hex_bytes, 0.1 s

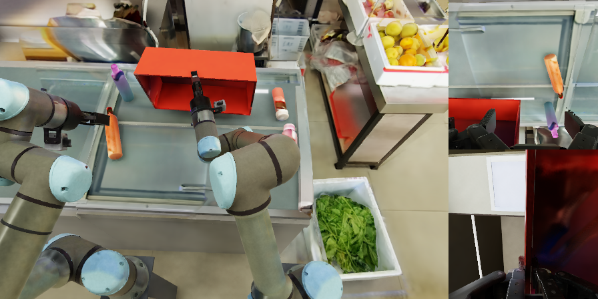R -115 706 765, -21 -17 96, 0 99 17, 10. L -387 617 480, 4 86 51, -100 1 7, 87. Camera 1056, 0 85 53, 100 0 0

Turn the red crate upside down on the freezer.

86187E87A8147FA7E7FFF800800800800800800006
